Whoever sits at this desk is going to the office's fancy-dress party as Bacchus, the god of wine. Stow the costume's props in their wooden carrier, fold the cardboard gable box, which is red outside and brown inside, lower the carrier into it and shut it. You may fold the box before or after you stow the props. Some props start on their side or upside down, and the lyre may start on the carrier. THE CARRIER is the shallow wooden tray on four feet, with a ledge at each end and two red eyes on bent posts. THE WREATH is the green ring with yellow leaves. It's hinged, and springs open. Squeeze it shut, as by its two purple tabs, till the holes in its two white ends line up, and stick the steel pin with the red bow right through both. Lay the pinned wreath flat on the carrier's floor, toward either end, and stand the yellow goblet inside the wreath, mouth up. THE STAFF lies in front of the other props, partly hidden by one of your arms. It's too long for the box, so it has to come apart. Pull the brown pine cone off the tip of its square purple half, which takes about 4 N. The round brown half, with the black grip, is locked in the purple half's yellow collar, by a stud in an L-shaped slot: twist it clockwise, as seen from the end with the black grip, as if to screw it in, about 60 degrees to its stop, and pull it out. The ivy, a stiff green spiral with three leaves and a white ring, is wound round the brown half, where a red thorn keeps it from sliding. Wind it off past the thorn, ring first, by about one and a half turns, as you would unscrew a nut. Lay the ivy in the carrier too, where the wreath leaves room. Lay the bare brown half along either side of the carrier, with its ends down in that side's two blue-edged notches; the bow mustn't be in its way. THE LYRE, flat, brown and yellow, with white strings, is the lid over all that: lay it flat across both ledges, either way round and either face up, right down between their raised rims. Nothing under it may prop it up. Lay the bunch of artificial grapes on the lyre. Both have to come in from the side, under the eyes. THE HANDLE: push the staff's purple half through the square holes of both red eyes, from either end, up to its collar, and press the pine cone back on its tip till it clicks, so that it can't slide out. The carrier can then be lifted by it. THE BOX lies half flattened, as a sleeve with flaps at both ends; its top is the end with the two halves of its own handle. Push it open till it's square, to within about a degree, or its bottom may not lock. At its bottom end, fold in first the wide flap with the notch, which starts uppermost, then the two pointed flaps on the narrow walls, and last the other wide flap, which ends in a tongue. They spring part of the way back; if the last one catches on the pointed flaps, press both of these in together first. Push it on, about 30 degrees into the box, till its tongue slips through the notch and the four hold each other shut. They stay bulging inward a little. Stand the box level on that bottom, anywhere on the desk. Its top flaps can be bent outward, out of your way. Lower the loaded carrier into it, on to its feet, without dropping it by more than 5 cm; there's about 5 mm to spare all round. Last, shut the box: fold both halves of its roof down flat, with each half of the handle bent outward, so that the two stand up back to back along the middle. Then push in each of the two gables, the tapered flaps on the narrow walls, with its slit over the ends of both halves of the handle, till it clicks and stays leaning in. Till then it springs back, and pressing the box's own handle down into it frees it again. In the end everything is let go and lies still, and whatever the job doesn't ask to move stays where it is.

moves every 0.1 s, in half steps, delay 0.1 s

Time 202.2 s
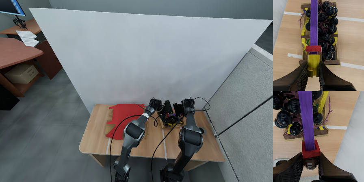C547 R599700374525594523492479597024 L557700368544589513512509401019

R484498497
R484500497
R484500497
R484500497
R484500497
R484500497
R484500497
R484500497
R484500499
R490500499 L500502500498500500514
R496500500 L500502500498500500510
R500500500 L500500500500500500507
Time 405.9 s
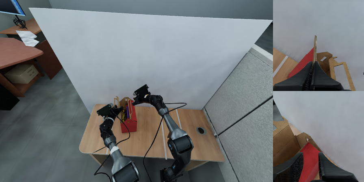C547 R498665389447562558571496570025 L464669370508534594583446512003

R515520539521460479500 L553518508493500547500
R513532539521462479500 L542520505493500541500
R513542537519462479500 L534520504494500534500
R508532526513474485500 L520516503495502522500
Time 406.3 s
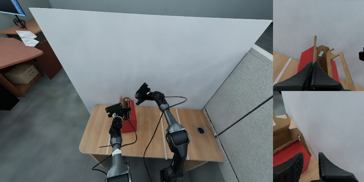C547 R501670396443562554553478582025 L472671372501538592593466513003

R505532518507480491500 L512514501497502512500
R503528512506484496500 L504510500498502506500
R503528512506486496500 L502510500
R503528510504488496500 L502510500
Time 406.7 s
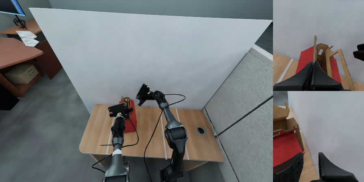C547 R502675399441563551543471586025 L474671372500538592594470513003

R503524508502492498500 L502510500
R504522506502494500500 L500508500
R504520506502496500500 L500508500
R504520506500496500500 L498506500
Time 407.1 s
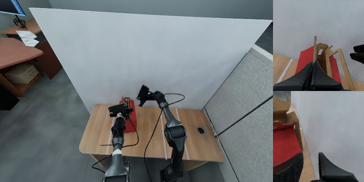C547 R502678400440563550538468587025 L474672372500538592595471512003

R505522508500496500500 L498506500
R504520506 L498506500
R504512504 L500506500
R502508502 L500504500
